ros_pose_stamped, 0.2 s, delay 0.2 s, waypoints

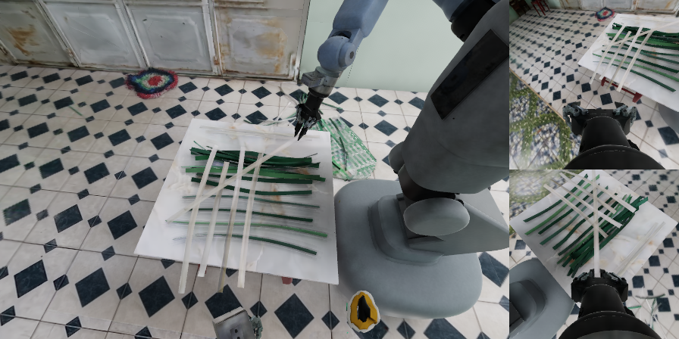R 371 -185 79, 23 21 -95, 69 -72 1, 17. L 532 434 152, 39 -28 -87, -82 -53 -20, 103. Camera 448 457 722, 7 -59 -80, -99 -13 0
right_pose: {position: {x: 0.3715, y: -0.1848, z: 0.0791}, orientation: {x: -0.916, y: -0.368, z: -0.148, w: 0.055}}
right_gripper: {position: 0.0166}
left_pose: {position: {x: 0.5317, y: 0.4342, z: 0.1518}, orientation: {x: 0.839, y: -0.483, z: 0.249, w: 0.025}}
left_gripper: {position: 0.1029}

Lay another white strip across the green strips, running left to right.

right_pose: {position: {x: 0.4119, y: -0.1674, z: 0.0800}, orientation: {x: -0.834, y: -0.532, z: -0.127, w: 0.074}}
right_gripper: {position: 0.0000}
left_pose: {position: {x: 0.5315, y: 0.4343, z: 0.1515}, orientation: {x: 0.839, y: -0.483, z: 0.249, w: 0.026}}
left_gripper: {position: 0.1034}
